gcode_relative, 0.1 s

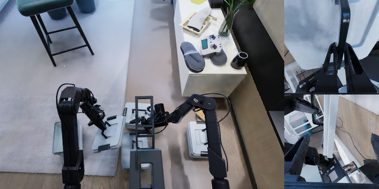R 257 52 329, -2 91 -40, -30 -39 -87, 93. L 255 235 330, -52 -52 -67, 15 -83 53, 9. Camera -119 7 1291, 53 0 -85, -3 -100 -2

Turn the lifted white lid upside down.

T1 G91 G1 X-3.7 Y8.2 Z3.7 A0.9 B0.6 C0.4 S93.0
T2 G91 G1 X0.0 Y0.0 Z0.0 A0.0 B0.0 C0.0 S0.0
